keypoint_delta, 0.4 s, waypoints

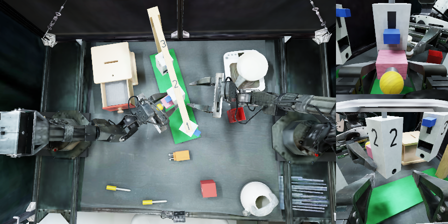R 45 701 142, -99 11 10, 10 0 100, 63. L -20 710 127, 82 15 55, 56 -1 -83, 42. Camera 851, -5 99 11, 100 5 0

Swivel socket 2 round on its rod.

R503508456493505537523507541 L513502482478503541471502518
